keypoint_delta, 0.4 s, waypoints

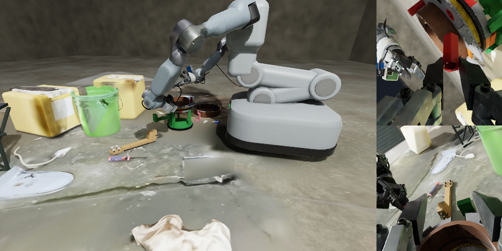R -105 301 1405, -67 19 -72, -61 42 67, 50. L -104 366 1218, 25 31 92, -60 79 -10, 16. Camera 603, 0 40 92, 100 0 0

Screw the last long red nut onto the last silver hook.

R579514486537422490510433464 L562470544477424522443442515
